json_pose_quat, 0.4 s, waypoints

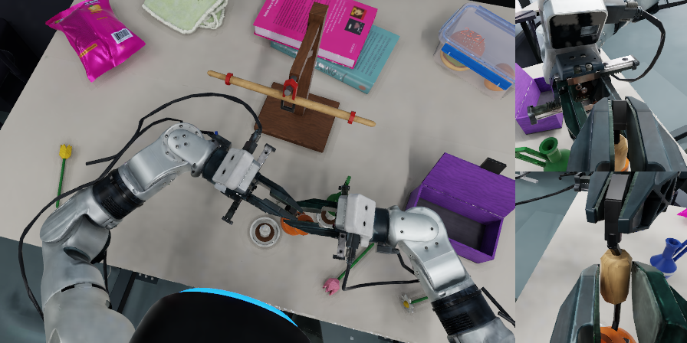R 237 -22 168, -9 99 -14, 99 10 10, 15. L 231 -21 204, -28 -95 -11, -94 29 -17, 7. Camera 88 -9 693, 36 9 -93, 25 -97 0
{"right": {"position": [0.237, -0.022, 0.168], "rotation": [0.459, -0.481, -0.583, -0.467], "gripper": 0.015}, "left": {"position": [0.231, -0.021, 0.204], "rotation": [0.497, 0.393, -0.632, 0.446], "gripper": 0.007}}

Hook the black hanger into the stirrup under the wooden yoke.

{"right": {"position": [0.237, -0.024, 0.171], "rotation": [0.461, -0.480, -0.582, -0.468], "gripper": 0.000}, "left": {"position": [0.233, -0.020, 0.206], "rotation": [0.495, 0.395, -0.629, 0.450], "gripper": 0.034}}
